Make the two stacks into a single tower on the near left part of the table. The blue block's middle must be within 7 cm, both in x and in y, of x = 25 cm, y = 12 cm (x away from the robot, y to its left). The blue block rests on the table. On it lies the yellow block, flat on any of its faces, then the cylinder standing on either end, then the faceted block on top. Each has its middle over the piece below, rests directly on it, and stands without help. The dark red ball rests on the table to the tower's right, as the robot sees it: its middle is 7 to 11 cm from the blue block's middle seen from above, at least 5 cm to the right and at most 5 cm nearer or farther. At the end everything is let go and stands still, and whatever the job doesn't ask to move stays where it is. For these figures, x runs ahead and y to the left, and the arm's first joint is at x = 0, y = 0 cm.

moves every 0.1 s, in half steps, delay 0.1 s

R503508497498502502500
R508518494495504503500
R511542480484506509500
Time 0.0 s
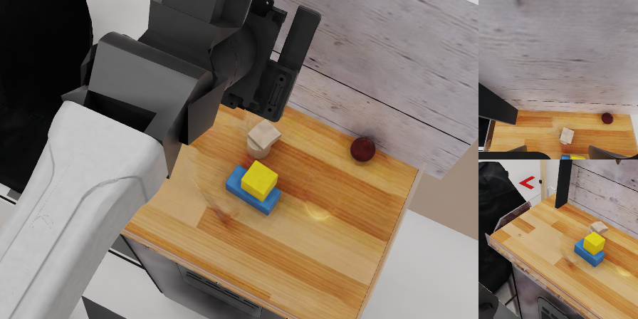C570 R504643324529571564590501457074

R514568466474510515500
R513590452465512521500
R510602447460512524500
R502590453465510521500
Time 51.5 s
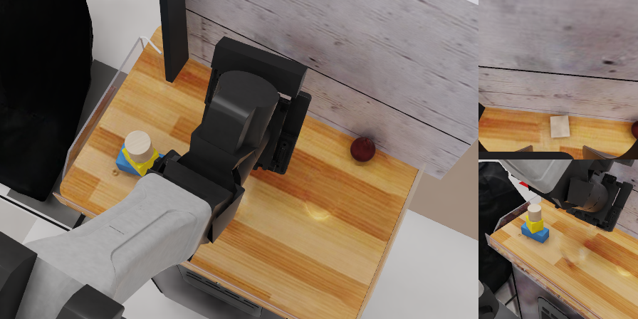C570 R511684330530557576593500463060

R509540523504498499500
R503532513
R500530508502498502500
R500528508502500500500
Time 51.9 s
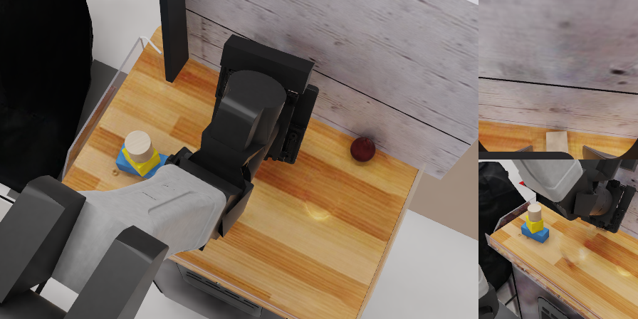C570 R513688334530553579593500464060

R499526506
R496528501500500502500
R497524503
R496522501500500502500
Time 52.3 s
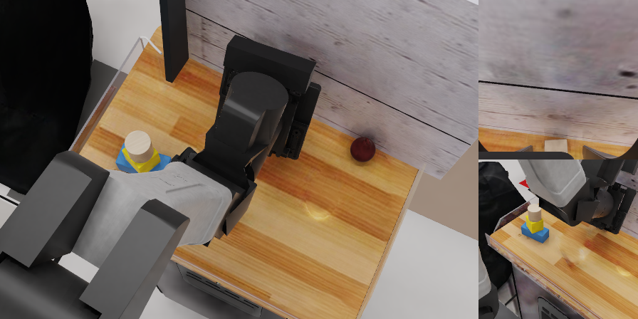C570 R515690337531550581593500464060

R494526499500500502500
R495522503502500500500
R492522498
R490524491497500505500
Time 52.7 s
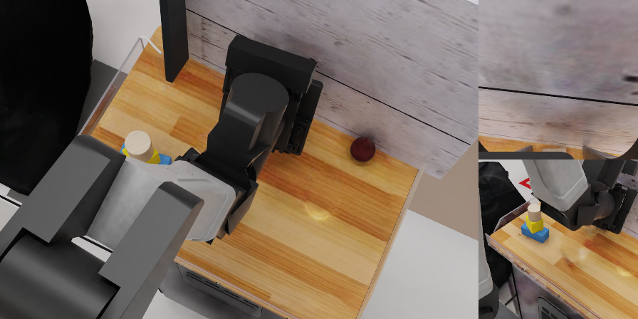C570 R516691339532548582593499464060

R490524491497500505500
R490524491497500505500
R488524491495500505500
R488524491495500505500
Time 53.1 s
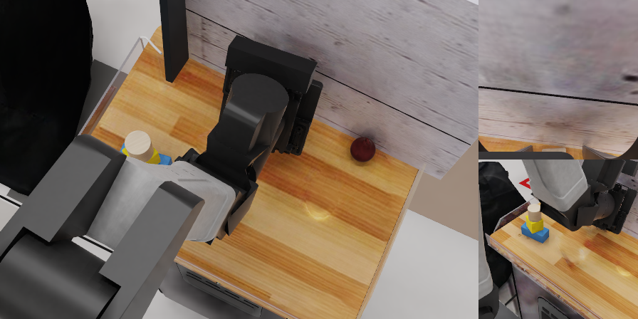C570 R516691339532547582593499464060

R490524491495500505500
R490524491495500505500
R490524491495500505500
R490524491495500505500
R490524491495500505500
R490524491495500505500
R490524491495500505500
R490524491495500505500
R494484501504500499500
R500442508513500495500
R497408503516500493500
R496376499516500493500
R493384486512500494500
R489404475507500497500
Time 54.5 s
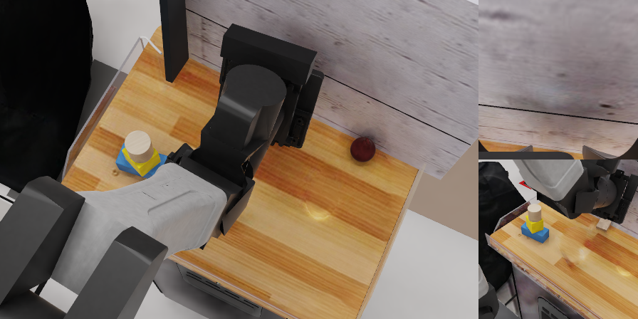C570 R515677338533543584593499464060

R479446450495500503500
R472470432486500507500
R475480439488500506500
R477506448484500507500
